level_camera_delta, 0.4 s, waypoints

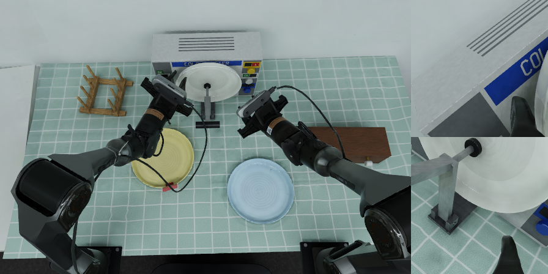R 99 719 389, -39 53 75, 79 -23 57, 39. L -89 686 453, 34 18 92, 79 47 -39, 26. Camera 858, -2 92 38, 100 2 0

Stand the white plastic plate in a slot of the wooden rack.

R492474453503467454501 L500500500500500500501
